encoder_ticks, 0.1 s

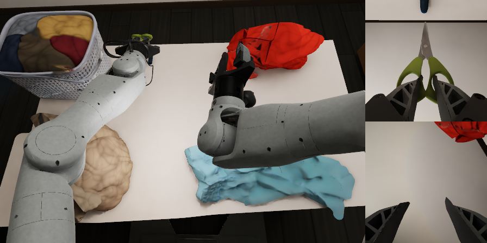R joints 27 -74 -52 -113 -78 -9 86, 565 -93 337, 99 -13 -6, 3 57 -82, 59. L joints 14 -71 23 -39 69 6 -17, 775 197 162, 92 0 -38, 0 100 1, 20. Camera 153 0 845, 39 6 -92, 2 -100 -6
2353,1204,1461,758,1161,1943,3022,59,2204,1236,2306,1608,2833,2112,1854,20

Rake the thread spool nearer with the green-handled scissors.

2353,1204,1461,758,1161,1943,3022,60,2228,1192,2302,1693,2830,2106,1889,0
